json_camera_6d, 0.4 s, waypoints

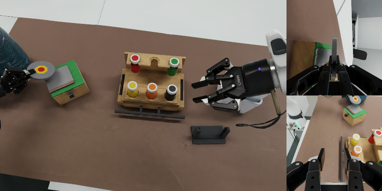R 141 -7 477, -80 22 56, 5 -90 43, 39. L -435 -87 718, 58 -48 65, 28 -64 -72, 11. Camera 777, 1 -42 -91
{"right": {"position": [0.141, -0.007, 0.477], "rotation": [-0.597, -0.370, -0.712, 0.047, -0.902, 0.430], "gripper": 0.039}, "left": {"position": [-0.435, -0.087, 0.718], "rotation": [-0.763, -0.601, 0.238, 0.276, -0.636, -0.721], "gripper": 0.011}}

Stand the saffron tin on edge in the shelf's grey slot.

{"right": {"position": [0.140, -0.008, 0.477], "rotation": [-0.597, -0.369, -0.712, 0.047, -0.902, 0.429], "gripper": 0.040}, "left": {"position": [-0.345, -0.062, 0.652], "rotation": [-0.494, -0.867, 0.059, 0.528, -0.353, -0.772], "gripper": 0.000}}
